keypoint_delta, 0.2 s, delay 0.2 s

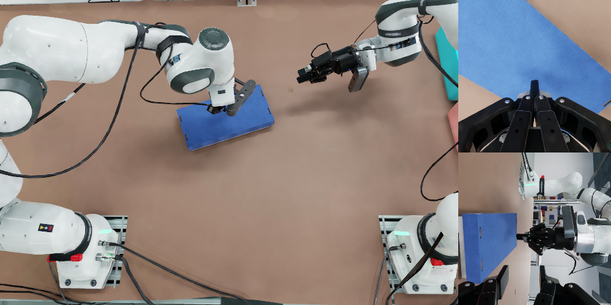R 195 862 557, -95 11 -31, -10 -99 -3, 42. L -62 929 481, 0 100 0, -58 0 -81, 0. Camera 1036, -4 94 33, 100 4 0

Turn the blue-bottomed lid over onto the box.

R499501501499504501499495500 L501500499499499500499499500
